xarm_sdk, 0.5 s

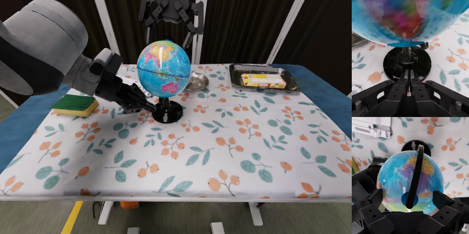R 467 30 206, -38 19 -91, -21 -97 -12, 85. L 432 90 31, 6 -78 -62, -100 -7 -1, 1. Camera 96 -2 335, 69 2 -72, 2 -100 0
right.set_servo_cartesian([466.9, 30.1, 206.0, -172.5, 23.9, -9.2])
right.set_gripper_position(850)
left.set_servo_cartesian([432.2, 90.3, 31.2, -179.4, -51.9, -86.4])
left.set_gripper_position(13)

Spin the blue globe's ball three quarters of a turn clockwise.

right.set_servo_cartesian([461.3, 27.1, 201.2, -196.8, 18.1, -70.4])
right.set_gripper_position(849)
left.set_servo_cartesian([429.2, 94.2, 17.6, -180.0, -49.9, -85.9])
left.set_gripper_position(0)
